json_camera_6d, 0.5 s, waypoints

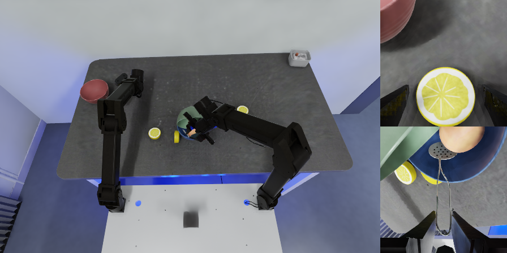R -5 36 894, -53 35 77, 67 73 13, 16. L -359 -187 1166, -56 0 83, 58 -71 39, 79. Camera 920, -2 -51 -86
{"right": {"position": [-0.005, 0.036, 0.894], "rotation": [0.510, -0.589, 0.627, 0.674, 0.727, 0.134], "gripper": 0.016}, "left": {"position": [-0.359, -0.187, 1.166], "rotation": [-0.589, -0.701, -0.401, 0.580, -0.713, 0.395], "gripper": 0.079}}

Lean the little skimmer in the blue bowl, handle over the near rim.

{"right": {"position": [-0.004, 0.037, 0.894], "rotation": [0.504, -0.591, 0.630, 0.678, 0.722, 0.136], "gripper": 0.056}, "left": {"position": [-0.358, -0.186, 1.167], "rotation": [-0.592, -0.702, -0.397, 0.582, -0.713, 0.391], "gripper": 0.049}}
